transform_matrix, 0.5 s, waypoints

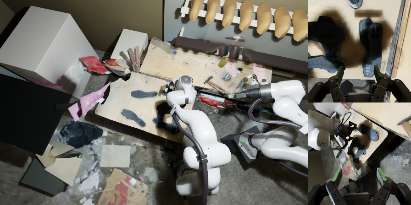R 400 -155 392, 36 60 -72, -1 -77 -64, 86. L 603 95 135, 0 1 -100, 76 -64 -1, 74. Camera 380 416 1349, 20 -10 -98, -43 -90 0
right matrix: 0.933 -0.012 0.361 0.400 -0.241 -0.765 0.597 -0.155 0.269 -0.643 -0.717 0.392; gripper: 0.086
left matrix: 0.644 0.765 -0.002 0.603 0.765 -0.644 0.012 0.095 0.008 -0.009 -1.000 0.135; gripper: 0.074

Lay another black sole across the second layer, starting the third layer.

right gripper: 0.085
left matrix: 0.642 0.766 0.040 0.663 0.766 -0.638 -0.080 0.064 -0.036 0.082 -0.996 0.043
